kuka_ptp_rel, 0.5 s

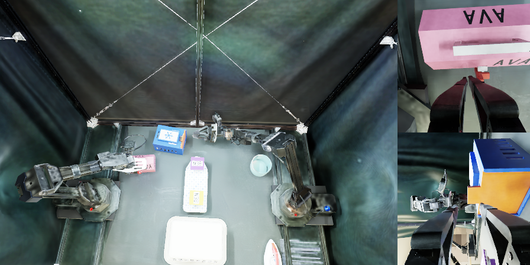R joints -53 40 12 -59 -69 122, 318 13 112, -3 100 0, 0 1 -100, 27. L joints 33 -20 53 9 53 -68, 131 305 70, 13 3 -99, 8 -100 -2, 0. Camera -220 6 1255, 43 -1 -90, 2 -100 2

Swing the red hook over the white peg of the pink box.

R: GRIP(26.0)
L: PTP_REL {A1 0.65, A2 -3.86, A3 -0.59, A4 -0.50, A5 3.40, A6 1.01}
